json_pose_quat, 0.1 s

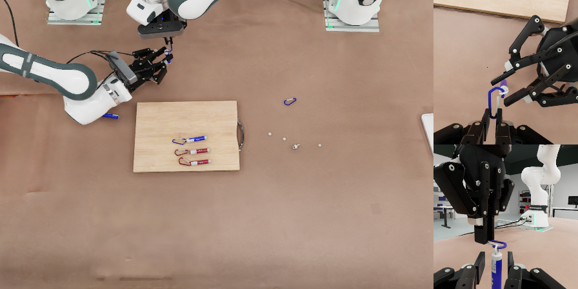R 253 -145 94, -65 76 1, 76 65 0, 33. L 219 -135 125, 0 1 -100, 12 -99 -1, 13. Camera 872 23 1030, -32 0 -95, -1 100 0
{"right": {"position": [0.253, -0.145, 0.094], "rotation": [0.646, -0.295, -0.637, -0.299], "gripper": 0.033}, "left": {"position": [0.219, -0.135, 0.125], "rotation": [0.004, -0.998, -0.060, 0.002], "gripper": 0.013}}

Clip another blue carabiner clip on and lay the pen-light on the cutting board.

{"right": {"position": [0.264, -0.156, 0.089], "rotation": [0.641, -0.306, -0.638, -0.299]}, "left": {"position": [0.218, -0.135, 0.129], "rotation": [0.001, -0.998, -0.058, 0.003], "gripper": 0.000}}
